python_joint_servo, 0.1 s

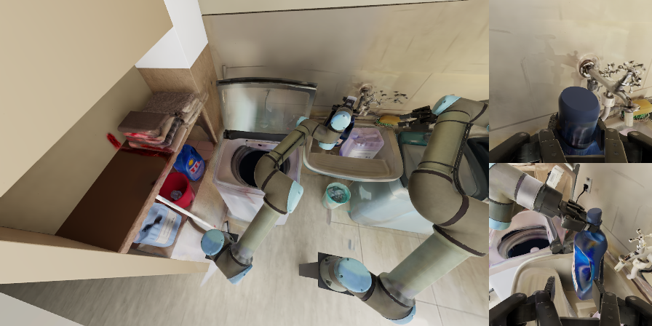R joints -114 -128 -42 -110 145 79, 695 -518 401, 25 79 -55, 95 -30 0, 49. L joints -121 -146 -39 -21 99 177, 829 -301 352, 84 -33 -42, -37 -93 0, 46. Camera -57 42 1073, 50 20 -84, 21 -97 -10
right.servo_j([-1.991, -2.242, -0.732, -1.918, 2.539, 1.381])
right.gripper.move(0.049)
left.servo_j([-2.115, -2.545, -0.679, -0.368, 1.728, 3.084])
left.gripper.move(0.046)

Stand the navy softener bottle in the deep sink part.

right.gripper.move(0.050)
left.servo_j([-2.113, -2.598, -0.764, -0.235, 1.725, 3.083])
left.gripper.move(0.006)
